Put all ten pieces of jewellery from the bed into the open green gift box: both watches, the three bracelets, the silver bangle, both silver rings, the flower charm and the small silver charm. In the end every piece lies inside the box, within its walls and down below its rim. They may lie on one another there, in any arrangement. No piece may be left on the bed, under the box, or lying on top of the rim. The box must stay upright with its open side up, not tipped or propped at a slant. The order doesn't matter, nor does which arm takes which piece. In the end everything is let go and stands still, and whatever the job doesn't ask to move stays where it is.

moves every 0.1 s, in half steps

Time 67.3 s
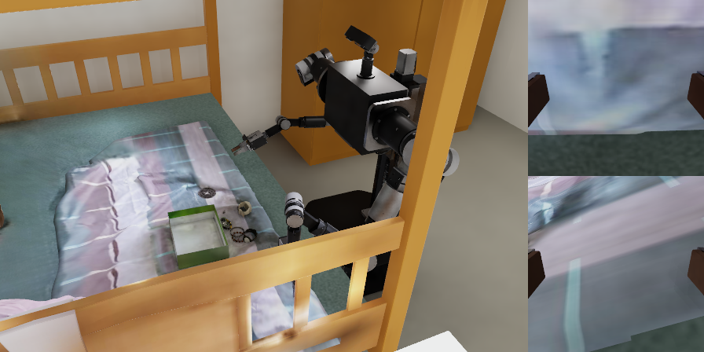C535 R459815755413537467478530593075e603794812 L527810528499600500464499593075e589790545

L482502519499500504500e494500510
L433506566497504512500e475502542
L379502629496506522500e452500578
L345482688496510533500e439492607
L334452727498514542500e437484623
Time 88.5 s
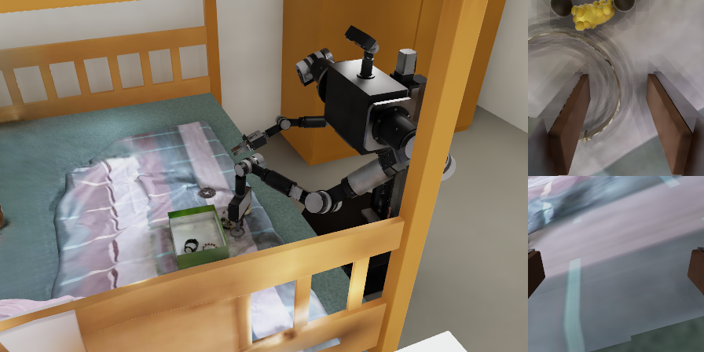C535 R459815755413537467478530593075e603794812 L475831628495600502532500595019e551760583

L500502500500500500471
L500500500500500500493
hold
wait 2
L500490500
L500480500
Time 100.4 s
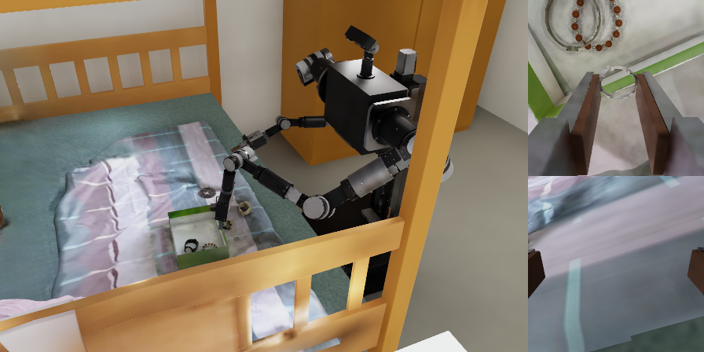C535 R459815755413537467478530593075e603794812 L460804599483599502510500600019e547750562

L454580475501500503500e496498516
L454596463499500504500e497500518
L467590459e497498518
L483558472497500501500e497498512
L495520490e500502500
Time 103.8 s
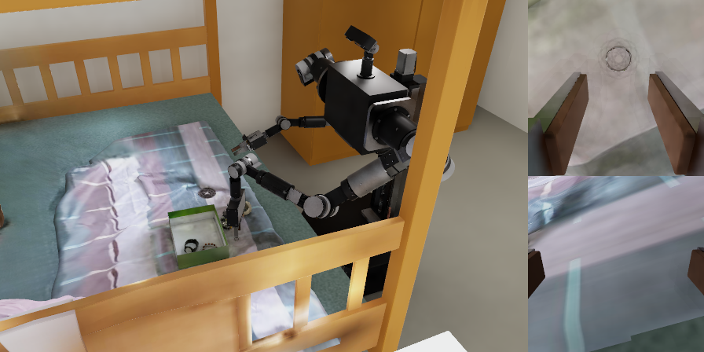C535 R459815755413537467478530593075e603794812 L475822611500600500515500599032e549756572

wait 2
L497510501
L493520502
L493524502
L496524500
L497524501
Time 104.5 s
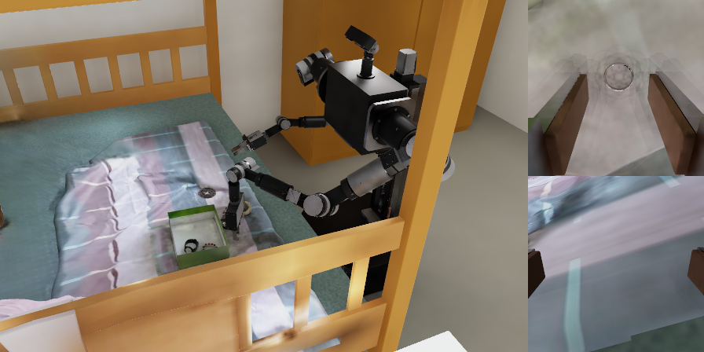C535 R459815755413537467478530593075e603794812 L473827611500600500514500599032e548756573

L499524502
L500518500
L501512498
L502506501500502500480e506510507
L502502501500502500480e504508506
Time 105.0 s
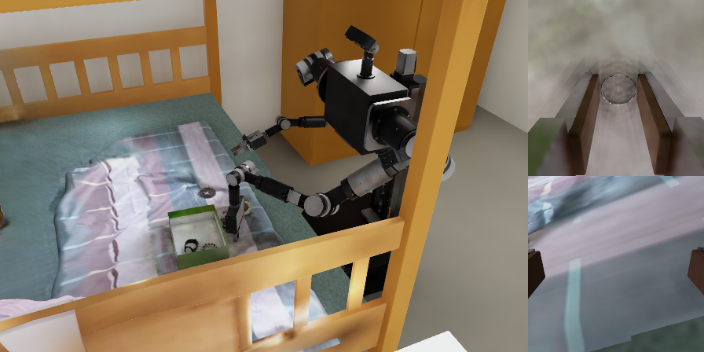C535 R459815755413537467478530593075e603794812 L473831611500600500515500599019e549757575

L499502502500500500493
L500500500500500500495
L500500500500500500495
L500500500500500500495
L500488500500500500505
L500476500
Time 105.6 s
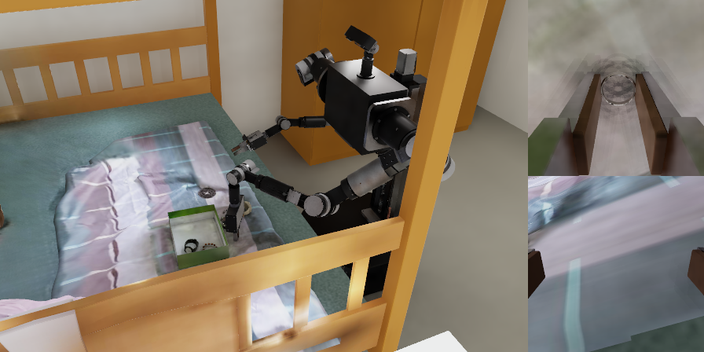C535 R459815755413537467478530593075e603794812 L473830611500600500515500599018e549757575

L500474500501500503500
L498474499502500505500
L498474499502500507500
L500474500502500507500
L500476500502500507500
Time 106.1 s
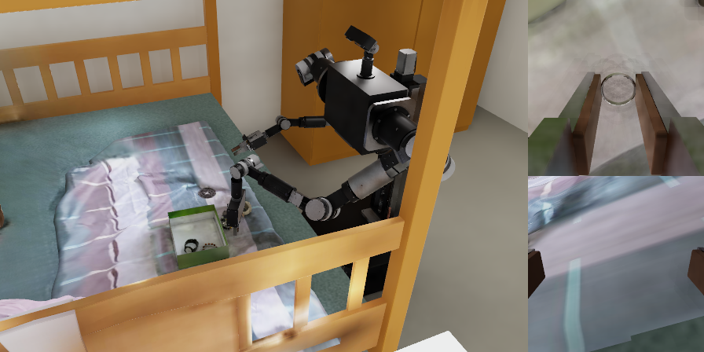C535 R459815755413537467478530593075e603794812 L473822611495600501515500599018e550759571

L496476499502500507500
L494476500500500506500
L492474499500498506500
L487476499502500507500
L484478498502500507500
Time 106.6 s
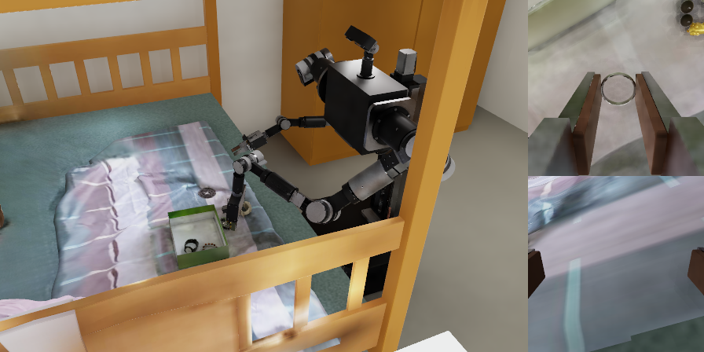C535 R459815755413537467478530593075e603794812 L471815611488599502515500599018e551759568

L482480497502500507500
L479482498502500507500
L479484498502500507500
L479486498502500507500
L477484498500500506500
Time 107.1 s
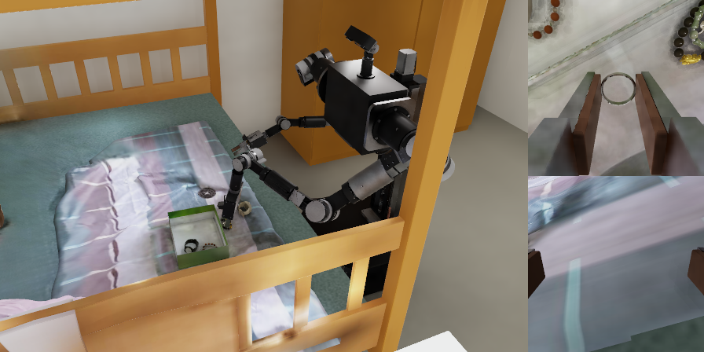C535 R459815755413537467478530593075e603794812 L465811611481598503515500599018e550757567

L477484498500500506500
L477484498502500507500
L477484498502500507500
L479486498500500506500
L479486498500500504500
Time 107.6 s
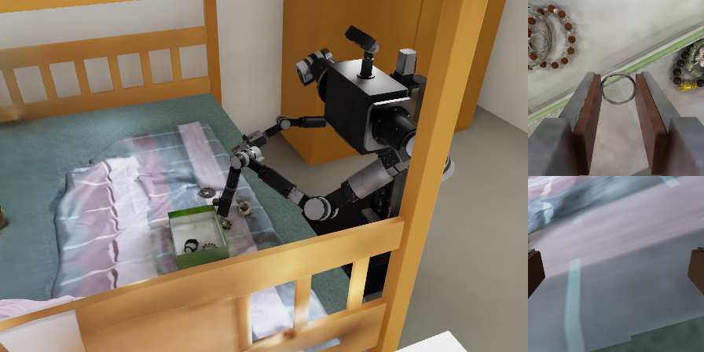C535 R459815755413537467478530593075e603794812 L459807610475597504515500599018e549755567

L477484498502502505500
L477484498502502507500
L488492497
hold
hold
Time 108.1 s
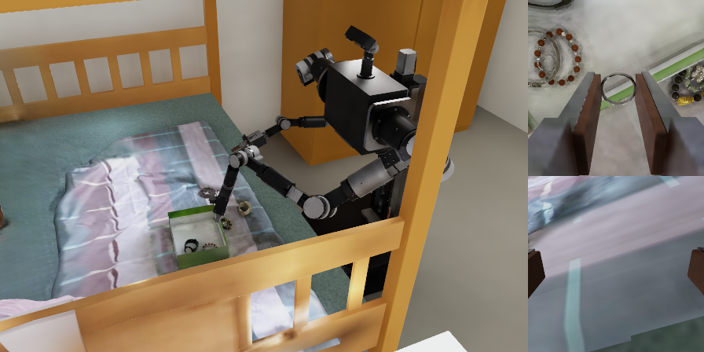C535 R459815755413537467478530593075e603794812 L455804610472596505515499599018e548753567

hold
L493510502e498500506
L474536505501498503500e498498516
L457566505e496496526
L453584499500500504500e495494535
L459586495e496498531
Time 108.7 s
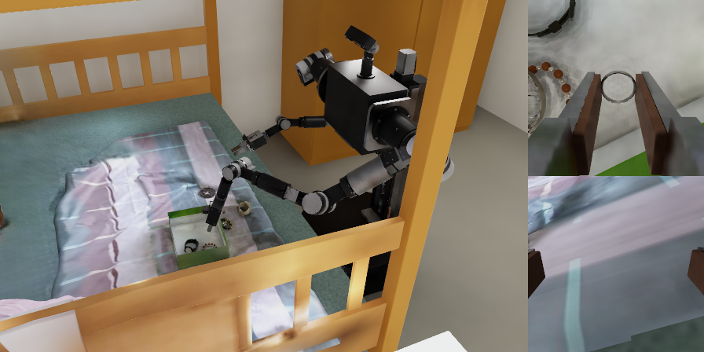C535 R459815755413537467478530593075e603794812 L445820610469595506515499599018e547752572

L471576491499500504500e497496529
L485544494e500500517
L497518497e500500506
hold
hold
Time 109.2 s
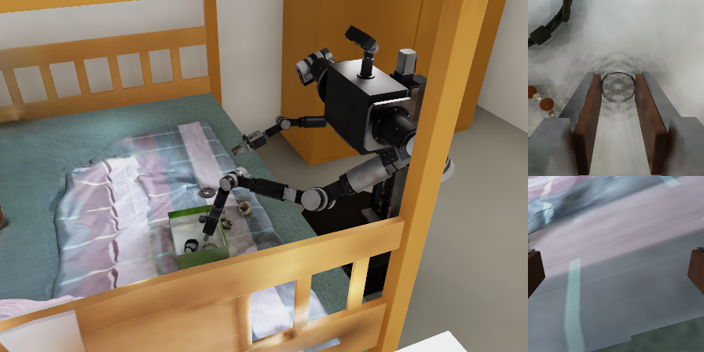C535 R459815755413537467478530593075e603794812 L442828609467594505515500599018e546752576

hold
hold
L501500503500500500514
L501498503500500500512
L500492500
L500486500
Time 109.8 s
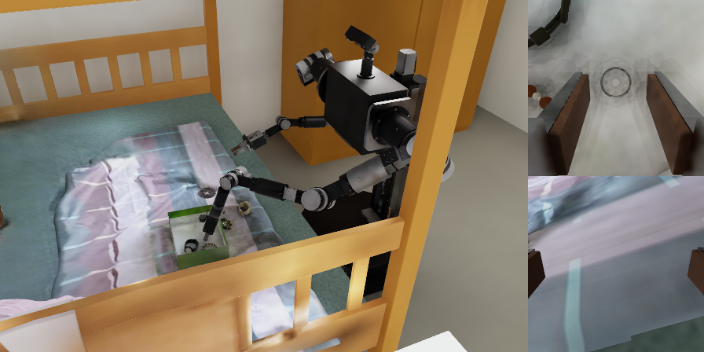C535 R459815755413537467478530593075e603794812 L443827609467594505515500599030e546752576

L500490500
hold
hold
hold
L500496496e500500496
L503486486e503504482
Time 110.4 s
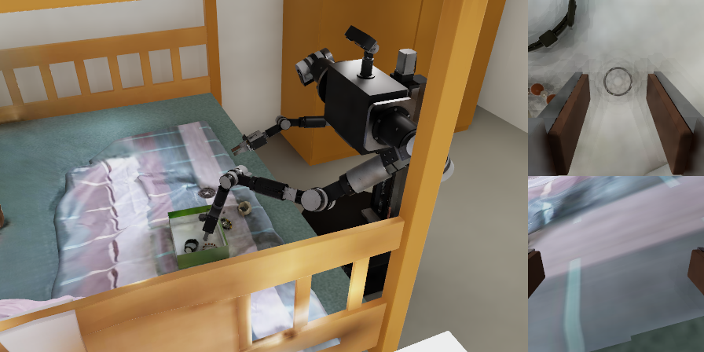C535 R459815755413537467478530593075e603794812 L443825608467594505515500599030e547752574

L509474471503498499500e508510464
L516464459e511514451
L523454447500498500500e516516437
L531444437500496500500e520516428
L541436428e524514421
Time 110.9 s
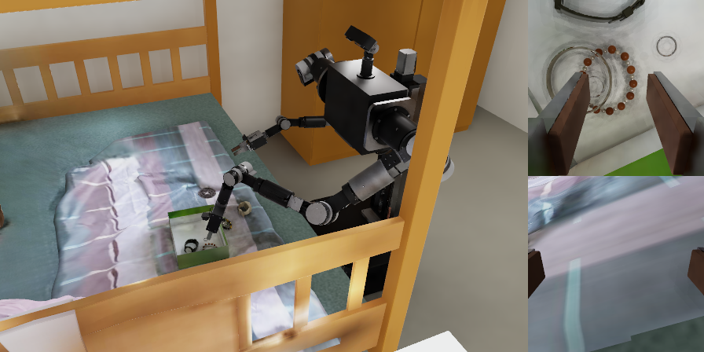C535 R459815755413537467478530593075e603794812 L448814597468595505513499599030e550755561

L551432424e528512417
L559432420497500501500e533510416
L567432421494500500500e533506421
L572434425493500502500e536502426
L570438431493500502500e536502430
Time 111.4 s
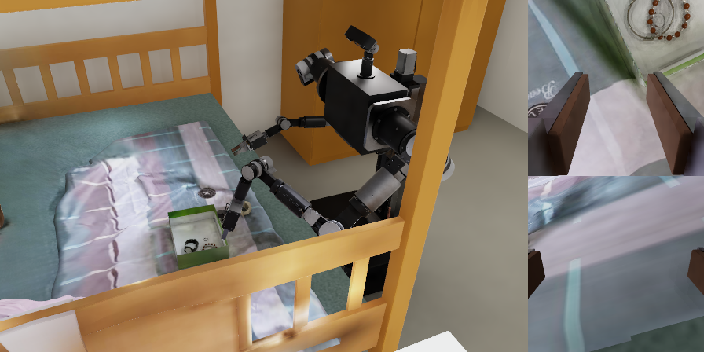C535 R459815755413537467478530593075e603794812 L468793574468595501513503599030e559757538

L566448436493500502500e532498440
L558456450493502502500e530500450
L545470462e522498466
L525484480497500501500e514500480
L509494493e506500491
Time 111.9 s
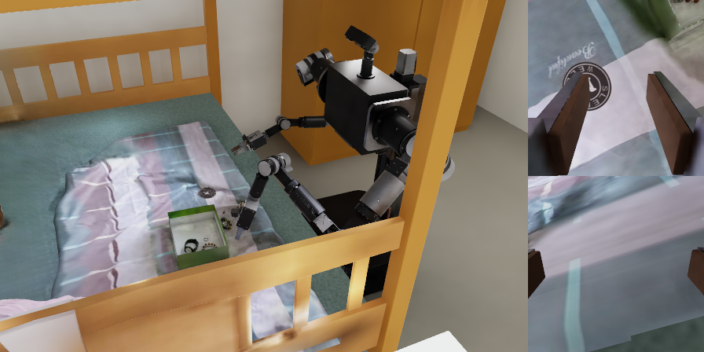C535 R459815755413537467478530593075e602794812 L480784564467594497513508599030e565757527

hold
hold
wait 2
R497498490500498500500e493504497
R491490462501490498500e474516490
R485478430503482497500e450530480
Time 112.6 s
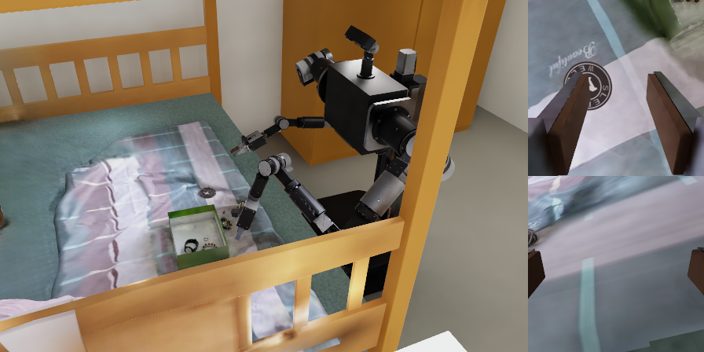C535 R458814751415539464475530592075e600796811 L480784564467594497513508599030e565757527

R482464403505476498500e427538472
R484452386506470500500e411540463
R489442380510464502500e400540459
R497434383513462505500e390534457
R504432392512462507500e392526458
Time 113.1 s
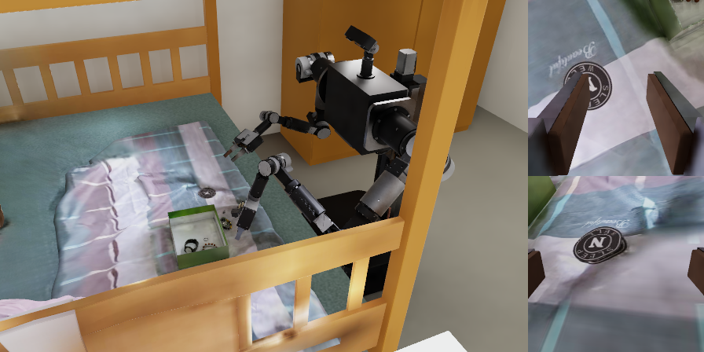C535 R457801718432544442445521581075e573806800 L480784564467594497513508599030e565757527

R512440410515466506500e398518458
R513446430514472508500e412510466
R511456451510478508500e433504474
R506474472507486505500e461502485
R502490490e483500493
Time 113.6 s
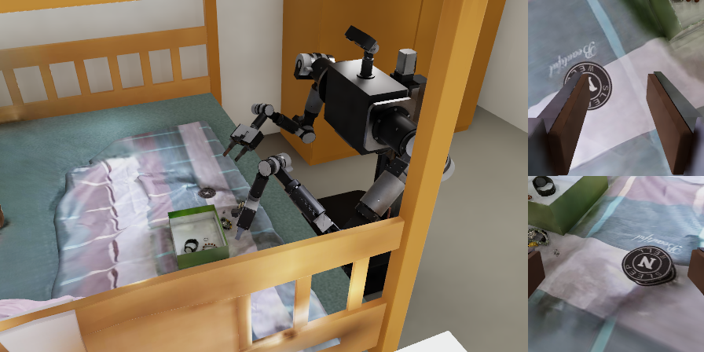C535 R460791704443548434428510569075e555809793 L480784564467594497513508599030e565757527

hold
hold
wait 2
R498504495e497500497
R492518482503498497500e487500484
R487532463506492491500e469500469
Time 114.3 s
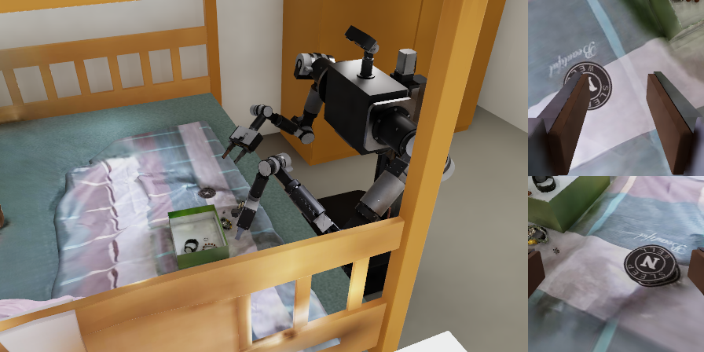C535 R459794701445551433427510568075e552809790 L480784564467594497513508599030e565757527

R484542442507488488500e453500456
R482552426512486485500e442496445
R483556412515480484500e430490432
R490556399517476485500e424484425
R495554393521474485500e418474418
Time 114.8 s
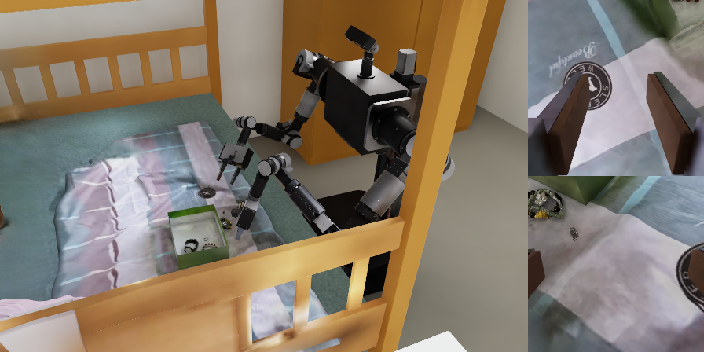C535 R456810678467567434417513555075e535805773 L480784564467594497513508599030e565757527

R501552393527470485500e411464414
R508546398530468488500e412454412
R512540410532468491500e418446414
R511534427535470492500e420436415
R507522443539470494500e423428416
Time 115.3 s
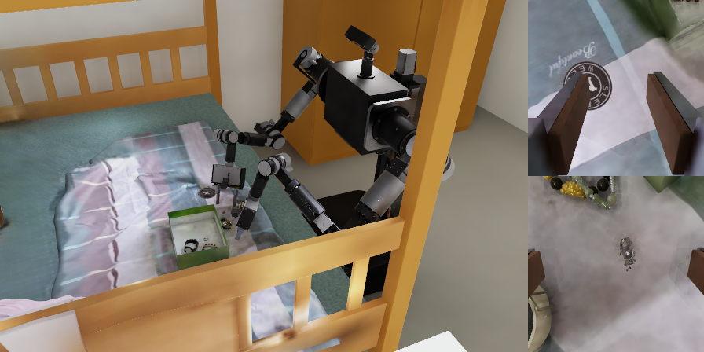C535 R459823655493589454406509532075e512792750 L480784564467594497513508599030e565757527

R502514462540472496500e430422421
R495504481539476500500e442424430
R491498496537480499500e451426438
R487490506534486501500e461430446
R482484512531490504500e468436455
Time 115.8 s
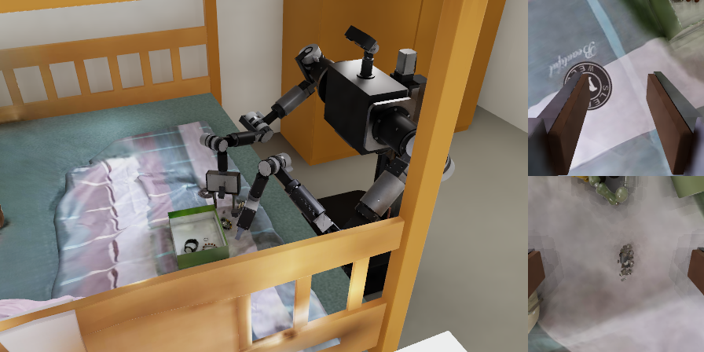C535 R457824653501599489401502515075e498772732 L480784564467594497513508599030e565757527

R484484513525492501500e477448465
R487486512517494500500e484462474
R491490507508496501500e492480488
R497496503e497494497
hold
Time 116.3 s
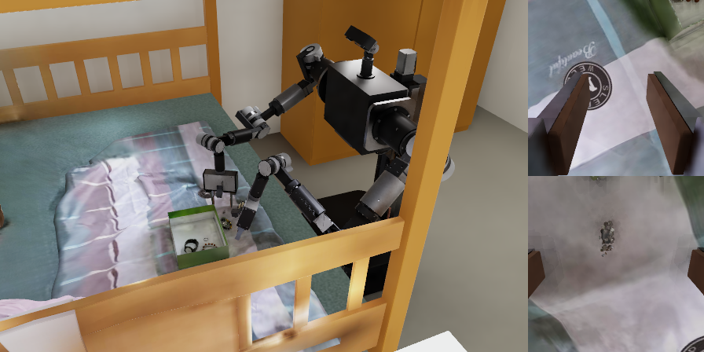C535 R455822655500600500401501511075e495765727 L480784564467594497513508599030e565757527

hold
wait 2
R501508496500504500486
R504514495500506500486
R506516496502506501482
R504516495500506500485
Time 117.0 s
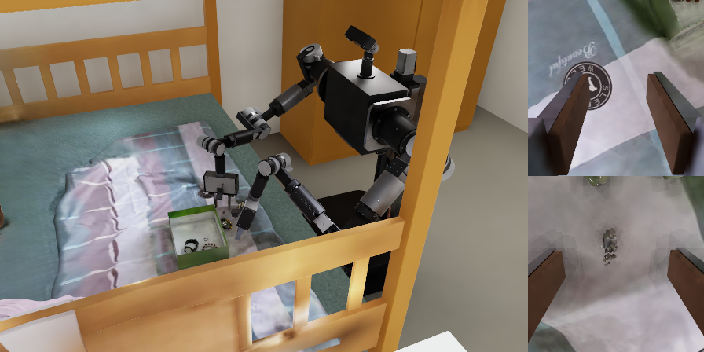C535 R456824655500600500401500515053e496765727 L480784564467594497513508599030e565757527

R504516495500506500481
R503518497500506500485
R503520497500502500495
R503522499
R502518501
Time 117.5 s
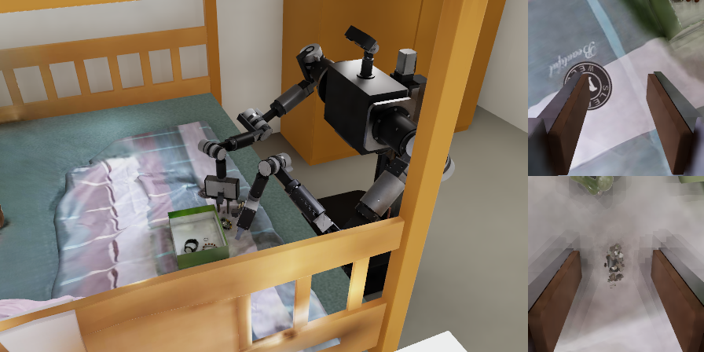C535 R456830654500600500402500518036e497766726 L480784564467594497513508599030e565757527

R502512501
R500506500500500500465
R500502500500500500465
R502500501500500500488
R502500501500500500493
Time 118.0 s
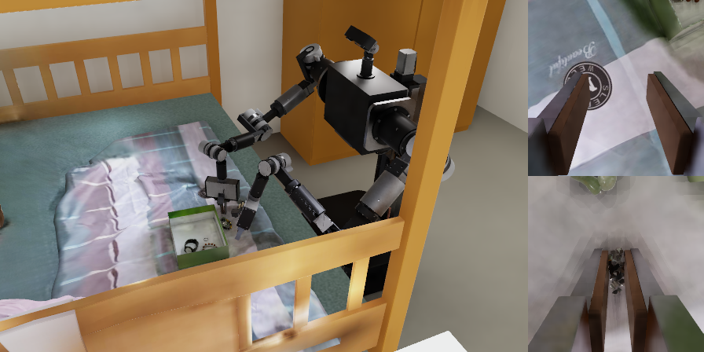C535 R457831654500600500402500518008e498767726 L480784564467594497513508599030e565757527

R500502500500502500493
R500500500500502500493
R500488500
R500476500
R498474499497500503493
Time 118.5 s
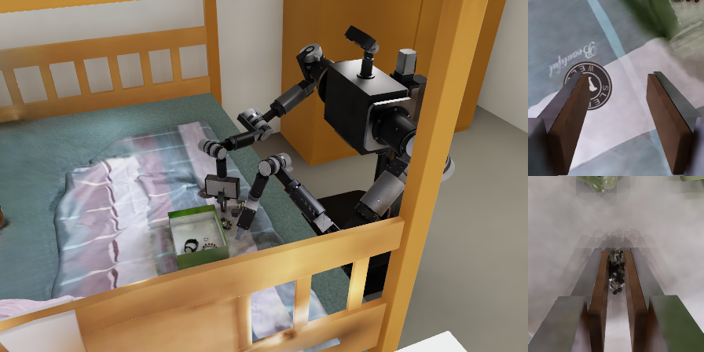C535 R457828654500600500402500518008e497766726 L480784564467594497513508599030e565757527

R498474499493500506493e510518508
R500476500491500505493e513522511
R501476498491500505493
R498476499491500505493
R499474497491502507493
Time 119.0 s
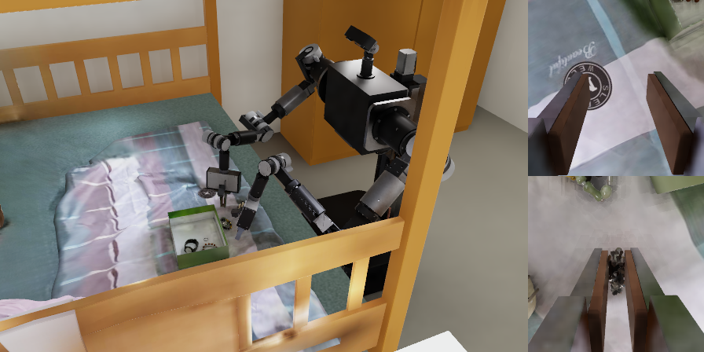C535 R456820653493599492402495518008e499771730 L480784564467594497513508599030e565757527

R497476497491502507493
R495476496491500507493
R492476493491500507493
R491478490491500505493
R490480487493502506493
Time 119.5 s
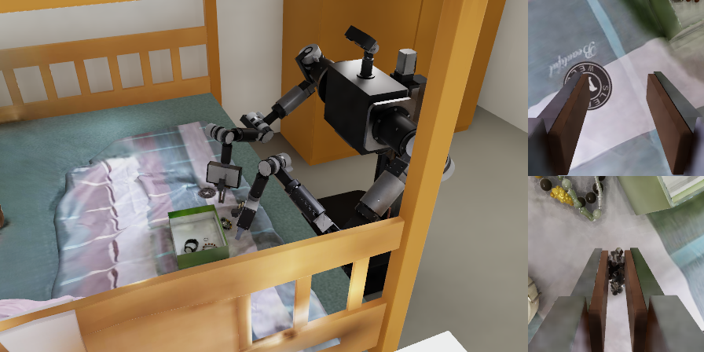C535 R455814651488598484402491519008e499773732 L480784564467594497513508599030e565757527

R488482487493502508493
R488482487491500507493
R488484487491500505493
R486484486491500505493
R487482484491500507493
